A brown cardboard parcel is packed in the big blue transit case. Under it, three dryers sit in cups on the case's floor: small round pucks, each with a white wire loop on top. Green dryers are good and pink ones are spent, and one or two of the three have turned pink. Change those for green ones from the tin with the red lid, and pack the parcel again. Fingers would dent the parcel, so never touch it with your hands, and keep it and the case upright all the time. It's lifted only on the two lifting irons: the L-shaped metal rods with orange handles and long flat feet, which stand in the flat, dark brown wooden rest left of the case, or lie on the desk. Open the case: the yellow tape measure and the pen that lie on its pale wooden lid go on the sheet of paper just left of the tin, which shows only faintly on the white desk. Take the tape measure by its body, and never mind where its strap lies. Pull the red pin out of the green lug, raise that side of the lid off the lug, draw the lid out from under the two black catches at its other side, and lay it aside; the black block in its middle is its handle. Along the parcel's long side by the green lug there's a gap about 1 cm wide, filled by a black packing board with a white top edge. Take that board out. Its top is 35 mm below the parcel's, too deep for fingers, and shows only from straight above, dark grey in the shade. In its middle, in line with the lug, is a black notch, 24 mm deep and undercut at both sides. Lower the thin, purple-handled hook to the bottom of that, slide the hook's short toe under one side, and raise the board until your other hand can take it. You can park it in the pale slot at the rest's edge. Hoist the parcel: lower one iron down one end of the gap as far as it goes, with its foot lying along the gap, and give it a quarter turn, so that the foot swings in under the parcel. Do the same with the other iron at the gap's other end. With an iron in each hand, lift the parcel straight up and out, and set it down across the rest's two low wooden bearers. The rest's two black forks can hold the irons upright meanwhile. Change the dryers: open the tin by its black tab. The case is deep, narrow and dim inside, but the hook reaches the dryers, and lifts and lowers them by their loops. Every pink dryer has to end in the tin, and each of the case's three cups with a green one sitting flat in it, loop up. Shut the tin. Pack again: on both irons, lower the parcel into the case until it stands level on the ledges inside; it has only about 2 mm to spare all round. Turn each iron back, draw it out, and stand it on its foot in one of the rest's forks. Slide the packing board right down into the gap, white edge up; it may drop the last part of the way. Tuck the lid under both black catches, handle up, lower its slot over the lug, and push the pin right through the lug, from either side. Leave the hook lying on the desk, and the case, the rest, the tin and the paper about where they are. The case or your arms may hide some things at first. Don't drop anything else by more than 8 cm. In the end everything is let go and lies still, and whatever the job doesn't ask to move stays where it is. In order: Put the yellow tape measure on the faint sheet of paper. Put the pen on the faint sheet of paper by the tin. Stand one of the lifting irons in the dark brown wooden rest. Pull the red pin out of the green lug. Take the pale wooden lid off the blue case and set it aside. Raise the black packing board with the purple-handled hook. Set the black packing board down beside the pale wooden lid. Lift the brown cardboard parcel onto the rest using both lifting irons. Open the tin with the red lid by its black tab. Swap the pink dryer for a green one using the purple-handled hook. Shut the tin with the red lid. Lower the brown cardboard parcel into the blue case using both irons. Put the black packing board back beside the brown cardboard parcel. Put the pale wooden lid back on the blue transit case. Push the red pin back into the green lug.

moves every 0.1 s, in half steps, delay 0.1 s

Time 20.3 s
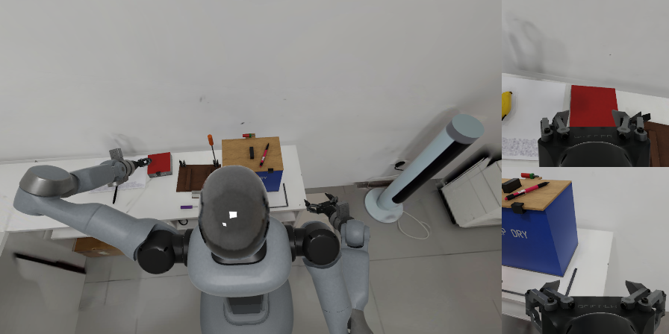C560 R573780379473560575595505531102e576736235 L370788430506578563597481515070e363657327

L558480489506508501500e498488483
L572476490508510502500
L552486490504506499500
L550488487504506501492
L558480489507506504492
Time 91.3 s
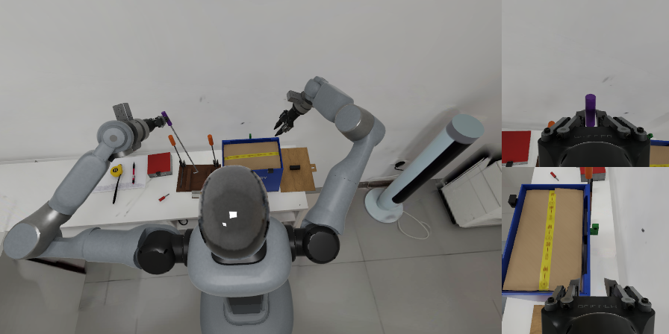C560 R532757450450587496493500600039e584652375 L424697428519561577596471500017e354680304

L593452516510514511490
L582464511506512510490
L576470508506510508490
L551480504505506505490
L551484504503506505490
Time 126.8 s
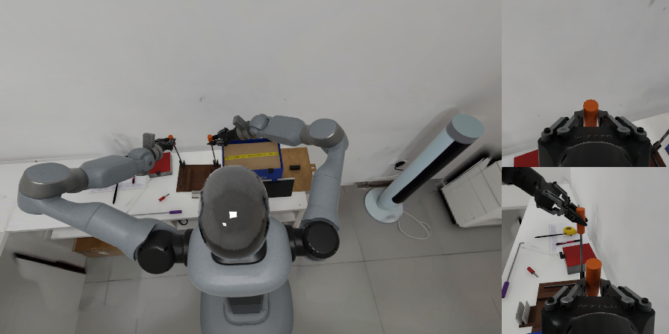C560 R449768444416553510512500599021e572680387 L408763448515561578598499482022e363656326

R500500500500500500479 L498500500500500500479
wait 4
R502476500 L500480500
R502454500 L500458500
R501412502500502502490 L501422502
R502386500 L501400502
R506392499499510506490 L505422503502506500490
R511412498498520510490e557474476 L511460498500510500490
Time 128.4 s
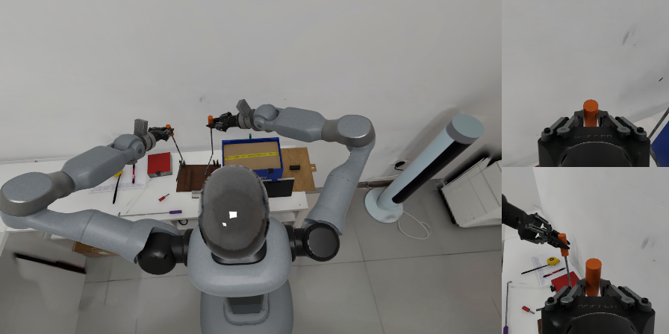C560 R454731445417546531538507592021e590667378 L412741446525561575595500469022e363650315

R529436492496526509490 L533468489502526500490
R525440491496522507490 L529470492502522500490
R523442491495520505490 L524472493501520502490
R530438495494524507490 L531470489501524502490
R530436497496522507490 L529470492501524502490
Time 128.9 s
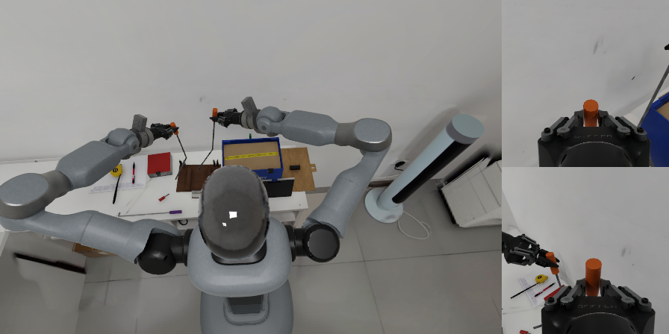C560 R461717445423543548558514580021e598663372 L421734443541560568586501448022e363648314

R534440496497520503490 L528470494501522502490
R541440501498522501490 L530468495502522500490
R543434502497524503490e527486473 L532468493502524500490
R523460497498512501490e516496483 L517480498502514500490
R523470497498510500490 L528472496502520500490
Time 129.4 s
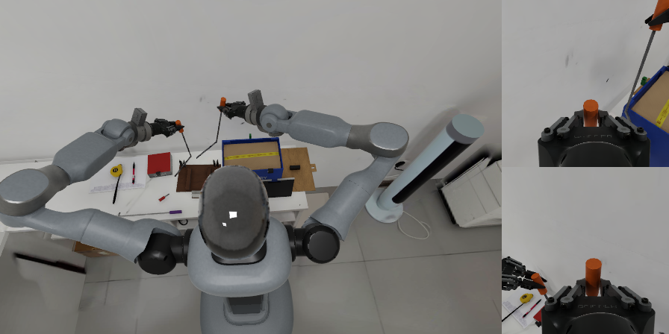C560 R470703446432542560571518568021e604659366 L428727441553560560575502433022e365645315

R538470503498516500490 L546462486502532500490
R527470500500510500490 L530466497504520501490
R529478499500510500490 L525472498502520500490
R547480503500516498490 L542468487500532500490
R561476502501520496490 L538462495500530500490
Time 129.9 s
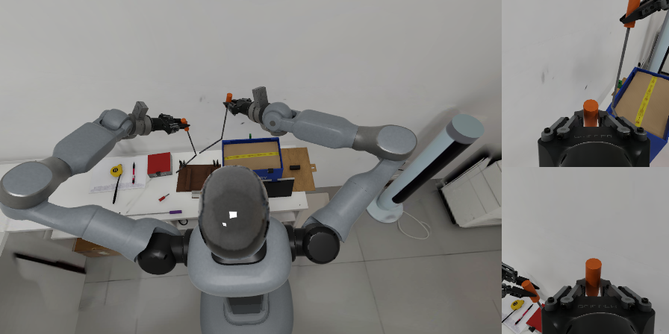C560 R479699447441545567580518558021e607657362 L439720436567559545555501417022e368642320

R568480500501522494490 L527470500500524502490
R572486499501522494490 L523476499500522502490
R546492496501514496490 L514482501502514500490
R548496499501516494490 L515484499502516500490
R564496501500524492490 L524480493498524500490
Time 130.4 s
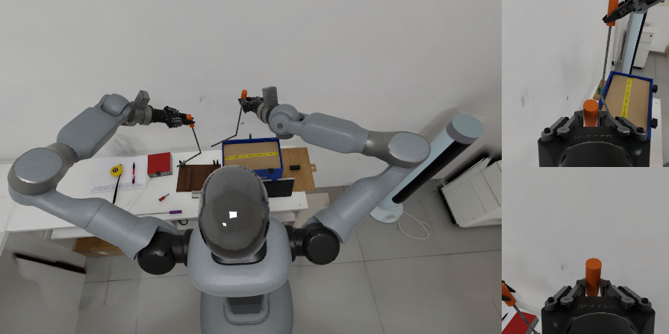C560 R494696448457547577590513542021e612654356 L445715434574560531539501408022e373639328

R562494498499522494490 L525476500500524502490
R560494498499524494490 L522474501500526500490
R570498500498530491490 L528472496500530500490
R546496498500520492490 L520478503500520500490
R543498500500522492490 L518478504500518500490
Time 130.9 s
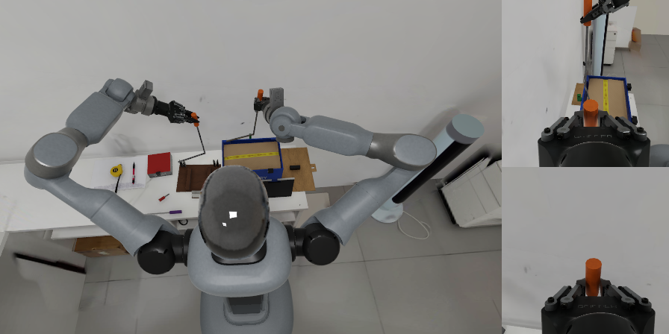C560 R511696449479550584598507520021e612651353 L451709433579560512516499401022e379639338

R557504501496530491490 L519482498500522502490
R537502500497520493490 L516486502502516500490
R524502504499516496490 L507492506
R532508503499520496490
R524512504499516494490 L502496500
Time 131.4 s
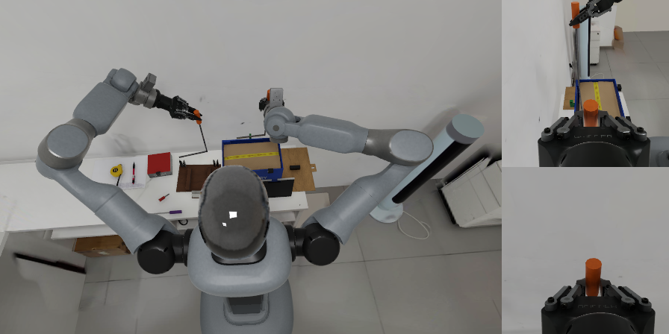C560 R521697449500552585600502499021e608648355 L453707432580561504506499400022e382639343

R515518506497514495490 L502496500
R507522506499508498490 L504496501
R501520506 L504498501
R500518502e492488498 L504498501
R498514501e493484496 L504498501
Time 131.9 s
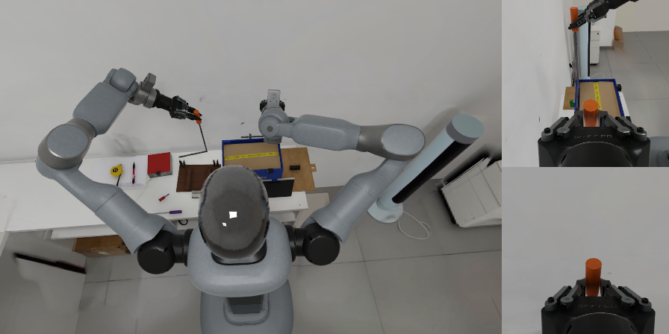C560 R523702451506553584600500493021e604646358 L453707432580560504506499400021e382639343

R501510502 L504498501e494508499
R500510502 L504496501e492508498
R498512501
R498514500
R500508500
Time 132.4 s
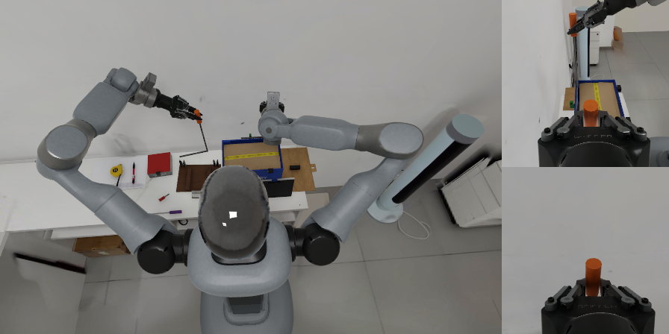C560 R523704451507553585600500492021e603645358 L454706432580560504505499400021e382640343

R498504500e497492495
Re497490495
hold
hold
hold
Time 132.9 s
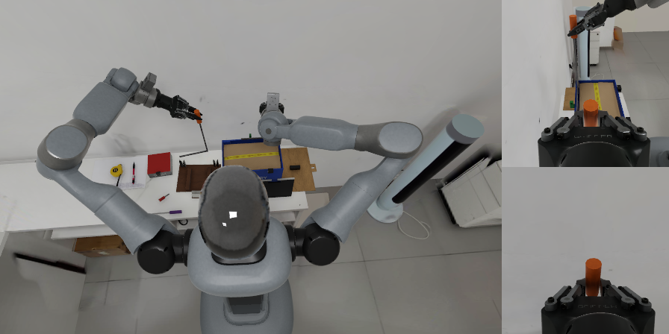C560 R523705451507553585600499493021e603645358 L454706432580560504505499400021e382640343

R499504498
R499508498
R498514500
R500518500500498502490
R500520500
R504518501
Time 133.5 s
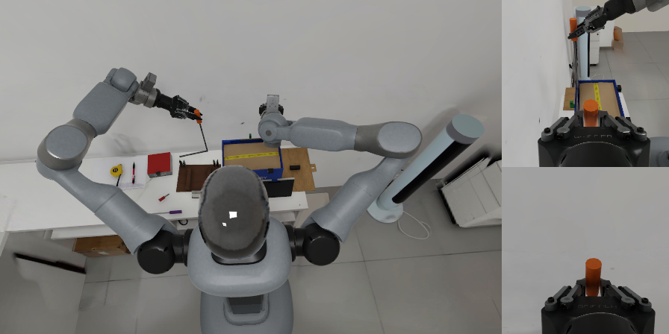C560 R523708451505553585600500493021e603645358 L454706432580560504505499400021e382640343

R501520502
R500524500e493496504
R500530498e491496504
R500530498
R500540498
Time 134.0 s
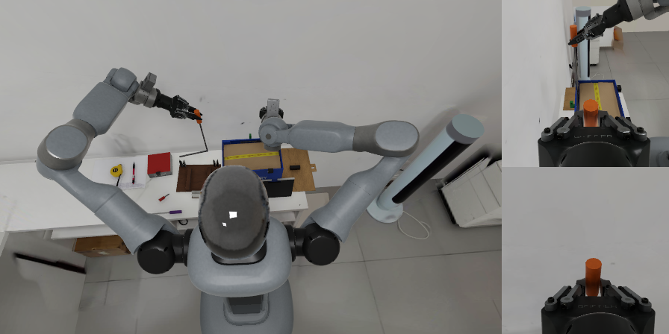C560 R523713452505553585600501493021e602646360 L454706432580560504505499400021e382640343

R499550496
R499556494
R499558496
R499560496
R499560496
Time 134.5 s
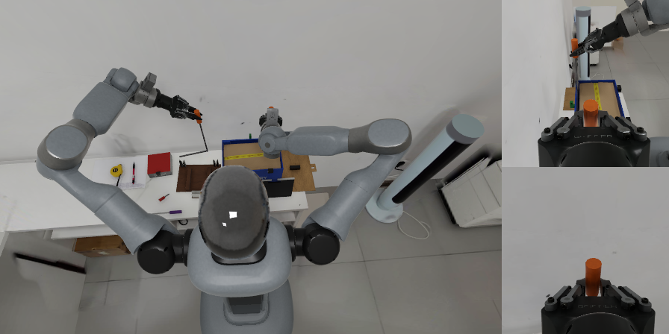C560 R523726452506552585600501493021e600650364 L454706432580560504505499400021e382640343

R499558496
R500558498
R500560498
R500558498
R500558498
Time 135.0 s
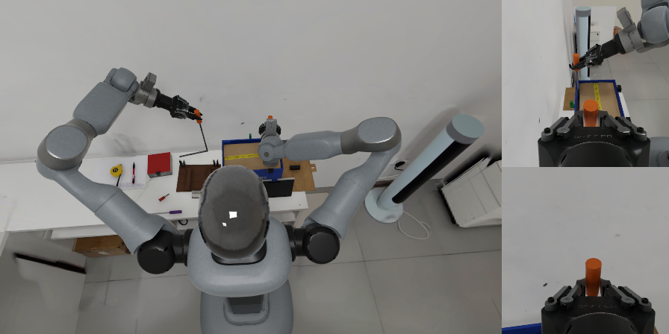C560 R523740451505553585600501493021e598656369 L454706432580560504505499400021e382640343

R500558498
R502558499
R502558499
R502548500
R500540500
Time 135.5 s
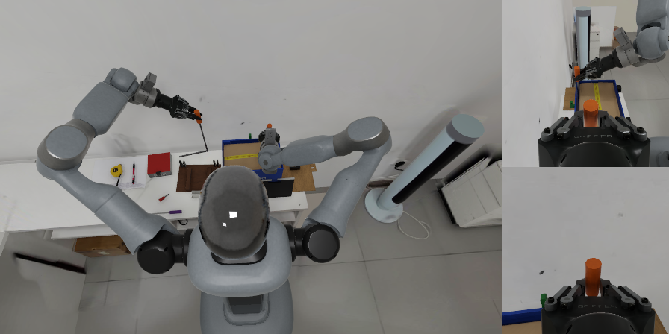C560 R523753451505553585600501493021e595662374 L454706432580560504505499400021e382640343

R500532502
R501528502
R500516502499486498490
R498506501500472498490
R506500501500468500490
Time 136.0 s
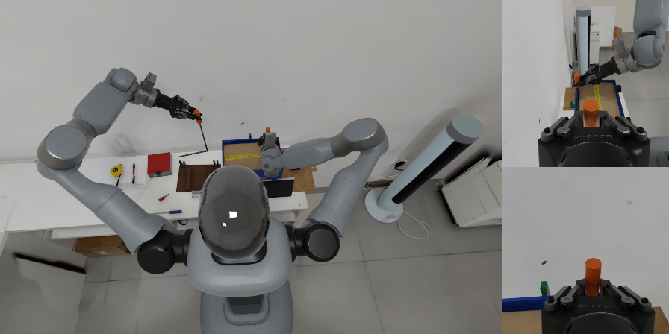C560 R521758451496553585600500505021e597664373 L454706432580560504505499400021e381640343

R507502497498466500490 Le492508498
R506498499500466500490 Le492508498
R508500500500468500490e557504450
R510500500500468500490e550506452
R510500502500468500490
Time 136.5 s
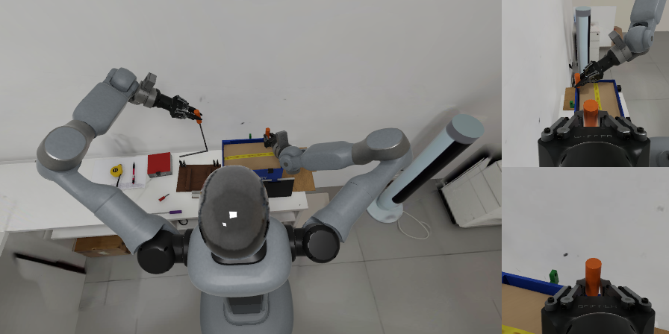C560 R520758450468553578593500538021e610663362 L454706432580560504505499400021e381641343

R510500502500468500490
R509500504500468500490
R511500505500466498490 L516492502500500502490
R511500505500466498490 L532482505
R513500505500474498490 L554468507501502502490
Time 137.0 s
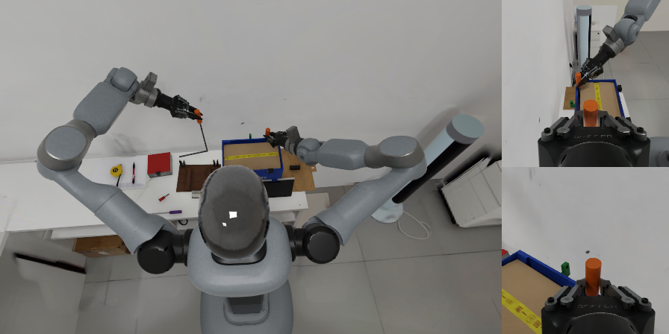C560 R519758449443553563575501567021e616663355 L456705433579561504506499400021e383640344

R513502505500478500490 L562466508501502504490
R507500504500478500490e507510497 L564466507
R509500506500478500490 L564470509500504500490
R507500506502478500490 L565472511502506500490
R507500506502480499490 L566476509502508500490
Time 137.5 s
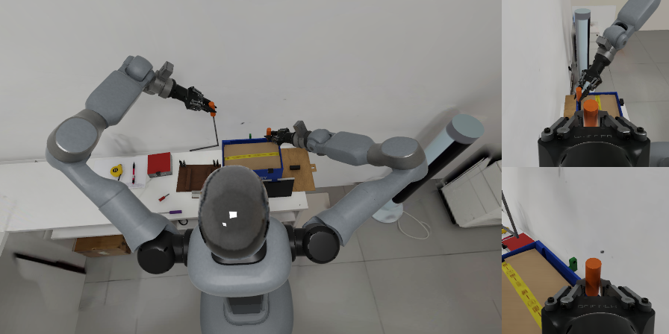C560 R520758448431553549558500581021e616664355 L472697435578562502503500400021e391636348

R505502503500478498490 L568480510500510498490
R503500503500476500490 L568486510500510498490
R505500505500478500490 L568488510500508498490e533510534
R505500505502478500490 L569488512500508498490e535512535
R503500505502476499490 L571494515498506500490
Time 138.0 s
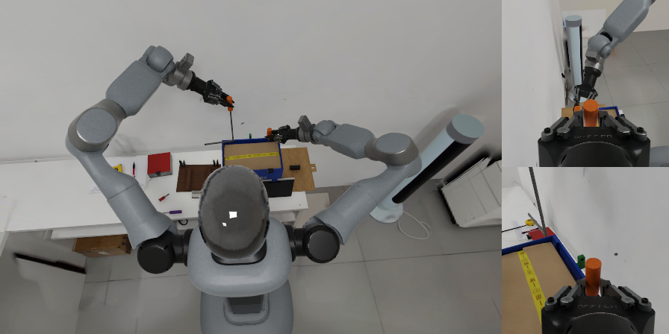C560 R520758447421553532538501592021e613665360 L490693438579561496495500400022e401635357

R505502505500478498490 L569494512498506501490
R503500505500478500490 L567494512
R503502503500478500490 L569494514500504500490
R505500505502478499490 L569494512498506500490
R503500505502478499490 L563496511500506500490
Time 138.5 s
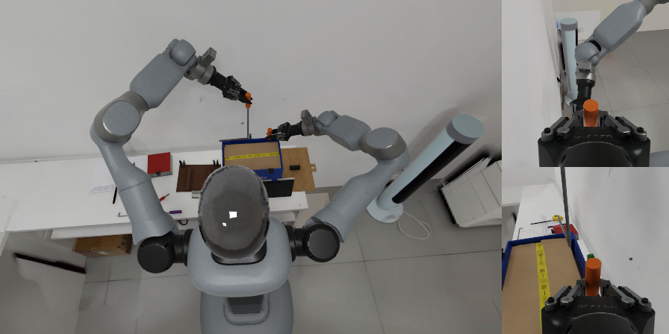C560 R520758446416553514517500599021e608668366 L508692441578562491490498400022e412638365

R503502505500480500490 L553498512502506499490
R503502505500484500490 L537498509e518524521
R503500507 L524510510e506528520
R501500506 L518516510500502498490
L511518507
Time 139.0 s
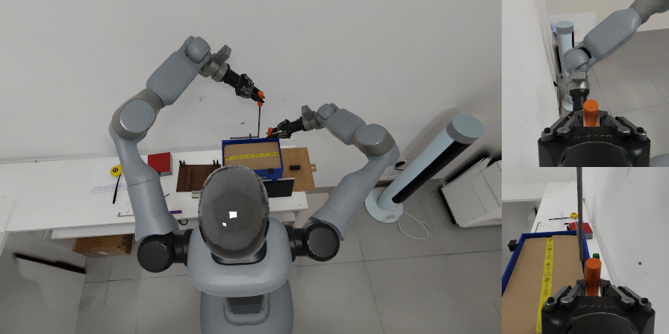C560 R521758447416553505506500600021e603670370 L516694443578561490488499401022e419642370

L507516504
L503514505
L501516502
L501512502e492516506
L500512502e490518508
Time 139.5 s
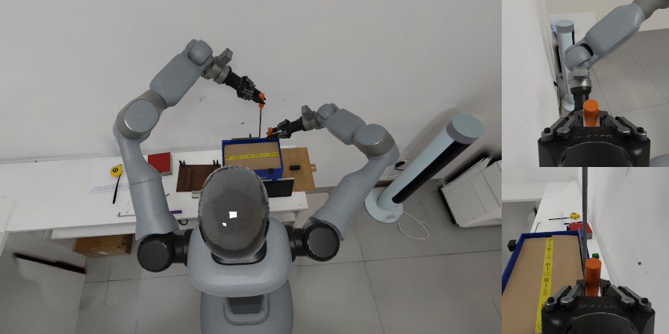C560 R521758447415553505506500600021e603671370 L517698444578562489487499401022e420645372

L501510502
L501510504
L500506502
hold
hold
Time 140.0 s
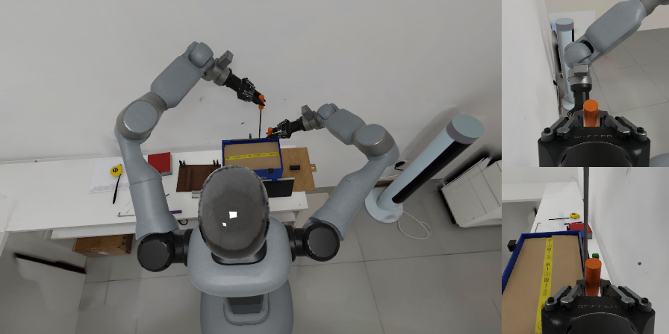C560 R521758447415553505506500600021e603671370 L517700445578561489487499401022e419647373

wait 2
L500504500
L500508502
L500514502
L500520502
L500520502
L498520500e487514503
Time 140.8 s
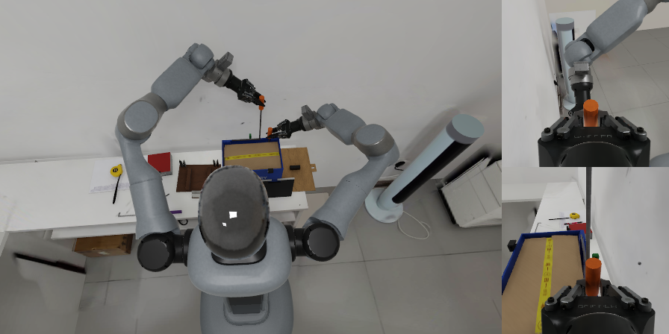C560 R521758447415553505506500600021e603671370 L518702445579561489487500401022e418648373

L498520501e486516505
L500518498
L502522499
L500524498
L501536496
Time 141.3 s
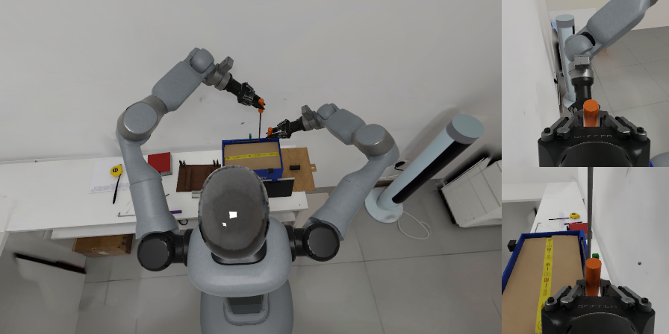C560 R521758447415553505506500600021e603671370 L517707446578561489487500401022e417652375

L499544496
L497552493
L497552493
L499554496e486528507
L499556496e486532507
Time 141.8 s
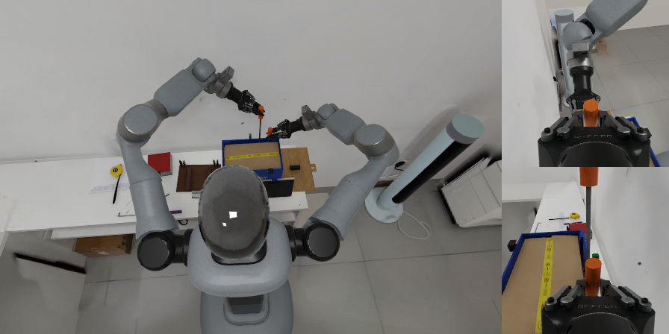C560 R521758447415553505506500600021e603671370 L517719445578562490487500401022e415656376

L501552496
L501550496
L501552496
L499556496
L499556498
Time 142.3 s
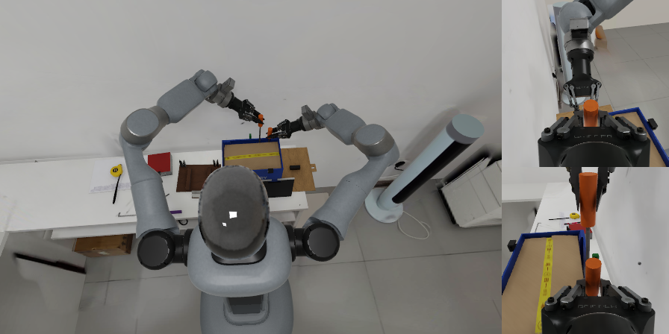C560 R521758447415553505506500600021e603671370 L518732445579561490487500401022e414663378

L499554498
L499554498
L500554498
L500554498
L500552498e497532505
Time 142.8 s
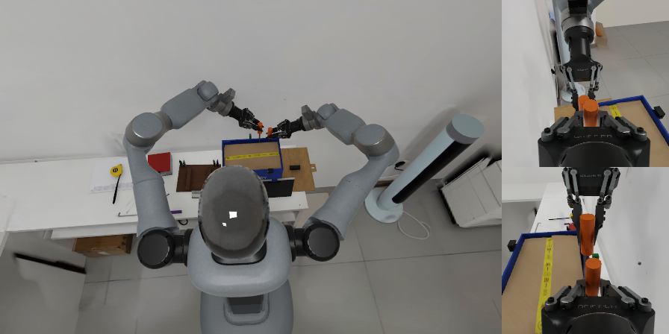C560 R521758447415553505506500600021e603671370 L517745445579561489487500401022e415669380

L500540498e495528503
L502526500
L499518504
L500522502
L502514500500488500490
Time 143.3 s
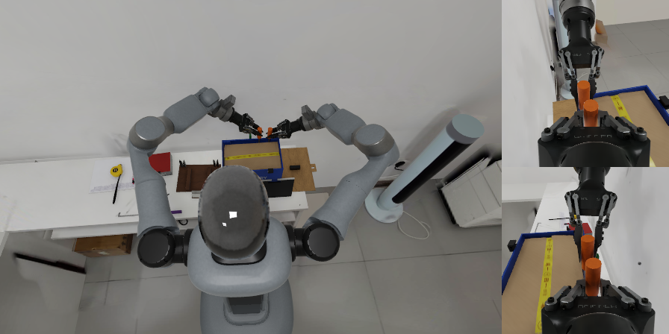C560 R521758447415553505506500600021e603671370 L517753445579561490487500401022e413673380

L500506500500476500490
L496500493500472500490
L496502493500470500490
L494502492500470500490
L494502492498472500490
